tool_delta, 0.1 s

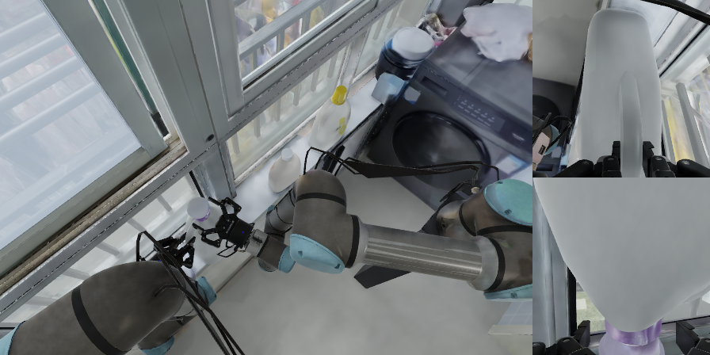R -200 910 318, -87 -18 45, -46 4 -89, 88. L -245 976 248, 36 57 74, -90 0 44, 25. Camera 1220, 0 90 43, 100 0 0

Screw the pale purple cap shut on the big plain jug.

R487499502499528500500 L500500500500500500475
